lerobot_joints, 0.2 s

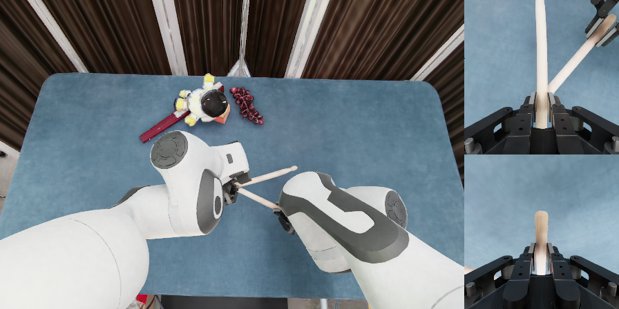R joints 40 -5 -27 -159 65 157 19, 395 -137 104, 17 43 -89, -93 37 1, 14. L joints -14 4 -15 -145 -39 161 32, 445 -5 128, 12 -33 -94, -94 -34 0, 14. Camera 227 -4 870, 38 1 -93, 7 -100 2
{"right_j1.pos": 39.5, "right_j2.pos": -5.0, "right_j3.pos": -26.8, "right_j4.pos": -158.8, "right_j5.pos": 65.0, "right_j6.pos": 157.4, "right_j7.pos": 19.0, "right_grip.pos": 17, "left_j1.pos": -13.9, "left_j2.pos": 4.5, "left_j3.pos": -15.4, "left_j4.pos": -144.6, "left_j5.pos": -38.8, "left_j6.pos": 160.6, "left_j7.pos": 31.7, "left_grip.pos": 17}

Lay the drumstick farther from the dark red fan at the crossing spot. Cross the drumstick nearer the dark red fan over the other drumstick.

{"right_j1.pos": 43.9, "right_j2.pos": 5.2, "right_j3.pos": -22.2, "right_j4.pos": -149.4, "right_j5.pos": 71.0, "right_j6.pos": 160.6, "right_j7.pos": 26.0, "right_grip.pos": 0, "left_j1.pos": -12.2, "left_j2.pos": -0.1, "left_j3.pos": -13.6, "left_j4.pos": -149.7, "left_j5.pos": -40.2, "left_j6.pos": 161.7, "left_j7.pos": 28.0, "left_grip.pos": 0}
